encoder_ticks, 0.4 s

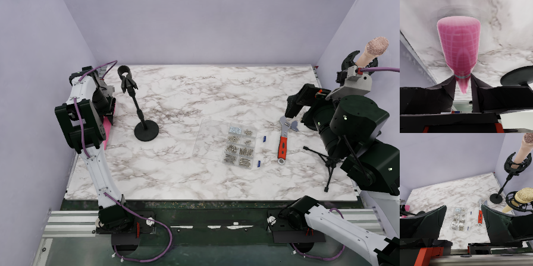R joints 33 47 72 -39 36 18, 249 -249 382, 98 -6 -19, -9 -98 -16, 87. L joints 17 137 117 -67 0 17, 421 450 23, 7 2 -100, 1 -100 -2, 34. Camera -119 46 840, 50 -1 -86, -1 -100 1
2425,2584,2864,1607,2452,2251,87,2242,3608,3384,1283,2052,2238,34

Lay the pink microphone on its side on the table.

2425,2584,2864,1607,2452,2251,87,2242,3624,3377,1273,2052,2222,52
